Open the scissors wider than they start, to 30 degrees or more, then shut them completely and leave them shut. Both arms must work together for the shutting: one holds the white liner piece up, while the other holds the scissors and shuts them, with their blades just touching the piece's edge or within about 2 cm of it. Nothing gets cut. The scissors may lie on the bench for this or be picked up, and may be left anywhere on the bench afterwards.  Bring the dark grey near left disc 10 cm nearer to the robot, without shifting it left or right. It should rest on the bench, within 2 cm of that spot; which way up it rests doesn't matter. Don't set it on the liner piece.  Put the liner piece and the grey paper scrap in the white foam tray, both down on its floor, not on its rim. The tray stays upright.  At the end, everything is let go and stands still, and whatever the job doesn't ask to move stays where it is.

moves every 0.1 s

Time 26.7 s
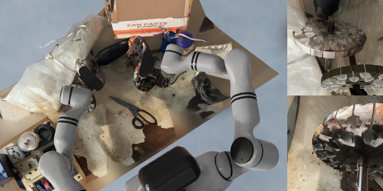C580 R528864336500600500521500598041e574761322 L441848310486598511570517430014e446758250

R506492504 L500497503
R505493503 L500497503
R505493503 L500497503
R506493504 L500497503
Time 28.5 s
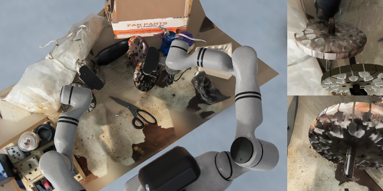C580 R532858338500600500523500597041e579756323 L442848311486598512569518430014e445758250

R514485502502510501500 L506500487500503500490
R523479506502513501500 L507501479499504500490
R528477508502515501500 L504502475499503501490
R520485506502510501500 L501502483
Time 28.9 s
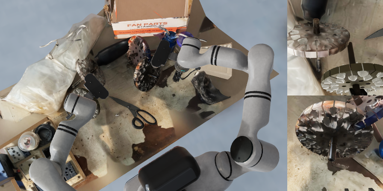C580 R539850339498600503539498592041e588750323 L445847304486598513566519427014e439758245

R520488506501509501500 L503502482499503500490
R522485507501511501500 L506501477499504500490
R529483511501514501500 L509502472499504500490
R530484510500513501500 L507502474499504501490
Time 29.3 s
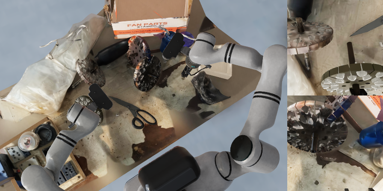C580 R548844342497600504553498584041e597745321 L449847297487598514562519424014e434759240

R531488512500513501500 L506503476499504500490
R530490512500512501500 L506503477500503499490
R531494514500512501500 L502505482501502498490
R532496515500512501500 L499507488502501497490
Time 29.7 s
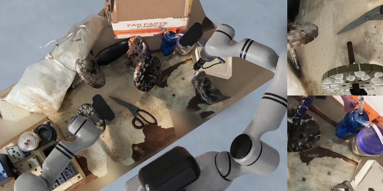C580 R560840347496600504567500574041e605742317 L451848290490598516559519421014e430760234

R531501515499512501500e515504492 L497508493503500496490
R529504515499511500500e512508493 L497508493503500495490
R528512513498511500500 L498507494502500496490
R526517513498510501500 L498506494501499498490e496509488
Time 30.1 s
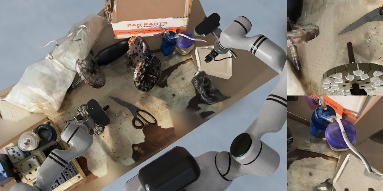C580 R570842354496600504576500565041e609743315 L450849289494598521559520422014e426761228

R519517511499508501500 L499506494500499499527
R513516508499507501500 L500506494499500499527
R505510504499503500500 L501504493498500500523
R501505500 L502501494498500499506
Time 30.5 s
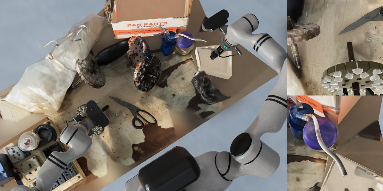C580 R577847358496600503582502557041e609747315 L450849289495597522560521423039e426762227

R498501499 L502493492
L501488491
L501488491
L501492492
